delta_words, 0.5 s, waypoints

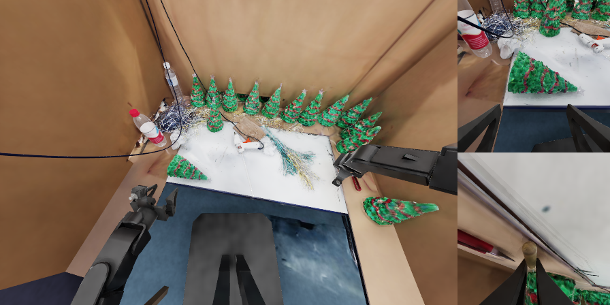R 560 569 243, 50 83 24, -67 20 71, 10. L -225 461 113, 14 47 87, 99 0 -16, 77. Base. Camera 589, 0 87 50, 100 0 0

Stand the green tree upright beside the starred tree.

R right 1 up 2 near 1 tipright 1 open 12 L right 0 tipaway 0 open 1 B500500500
